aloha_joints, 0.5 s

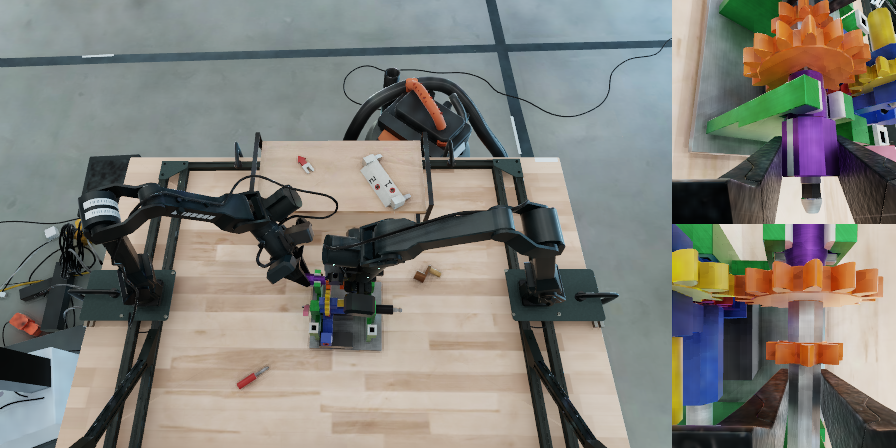R joints 0 114 89 -50 2 1, 9 -23 102, 2 29 -96, 100 -4 1, 16. L joints 22 100 50 -10 50 -5, 14 79 98, -58 -58 -57, -71 3 70, 27. Camera -295 -10 1042, 43 2 -90, 0 -100 -2
[0.388, 1.748, 0.881, -0.172, 0.866, -0.085, 0.34, -0.002, 1.982, 1.561, -0.866, 0.034, 0.025, 0.20]

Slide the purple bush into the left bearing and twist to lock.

[0.385, 1.757, 0.889, -0.168, 0.866, -0.093, 0.19, -0.002, 1.981, 1.561, -0.871, 0.033, 0.025, 0.00]
